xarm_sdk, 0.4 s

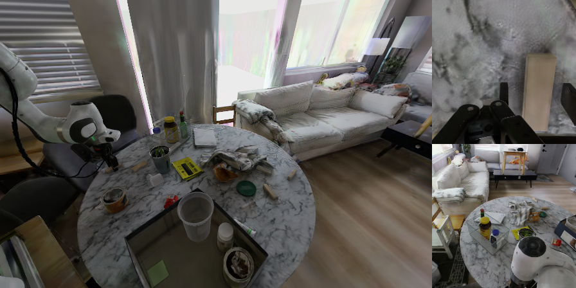R 451 275 17, 0 0 -100, 2 100 0, 55. Camera 240 -518 606, 67 47 -57, 58 -82 0
arm.set_servo_cartesian([451.4, 274.8, 16.8, -179.9, 0.3, 178.7])
arm.set_gripper_position(526)

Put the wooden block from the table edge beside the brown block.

arm.set_servo_cartesian([452.5, 278.5, 15.5, -180.0, -0.1, 178.5])
arm.set_gripper_position(523)
